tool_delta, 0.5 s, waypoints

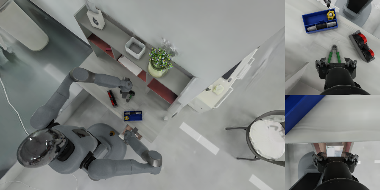R -91 1726 37, 3 100 7, 76 2 -65, 101. L -128 1556 397, 0 100 0, -99 0 14, 90. Camera 1611, 0 97 25, 100 0 0

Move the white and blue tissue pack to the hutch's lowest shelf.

R501501553499500500501 L502498495501500501499
